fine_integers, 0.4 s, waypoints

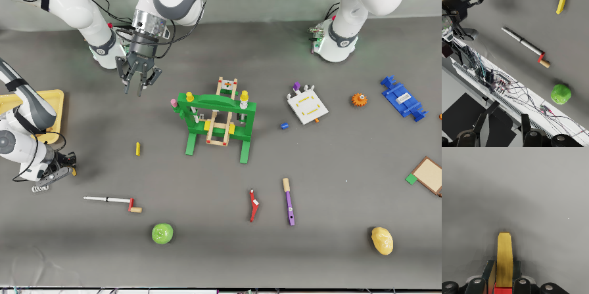R 551 -631 18, -5 -3 -100, 49 -87 0, 18. L 402 -259 354, 74 -36 -56, -10 78 -62, 33. Camera 827 39 1061, -32 -4 -95, 0 100 -4
55086,-63091,1783,30203,7870,-892,1822,40178,-25865,35437,-4573,22217,-7284,3327

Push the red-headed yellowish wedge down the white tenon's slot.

55099,-63104,1782,30226,7845,-916,12,40395,-26450,35588,-4476,22042,-7358,3393
